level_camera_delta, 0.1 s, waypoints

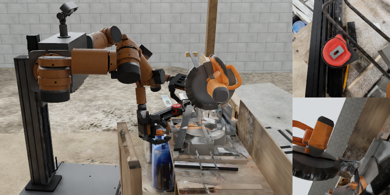R 111 743 1523, 100 5 0, 4 -94 -33, 51, tips -93 -75 148, -104 -126 153, -81 -145 152, -37 -90 43, -19 -109 35. L 261 766 2006, 8 100 -1, 100 -8 -1, 63, tips -95 72 151, -112 137 156, -88 156 152, -36 90 43, -19 109 35. Camera 902, 0 34 94, 100 0 0

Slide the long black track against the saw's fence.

R500500499500500500499t500499499i499499500m499499500r500500500l500500500 L480495485499500500499t500500500i500500500m500500500r499500499l500500500
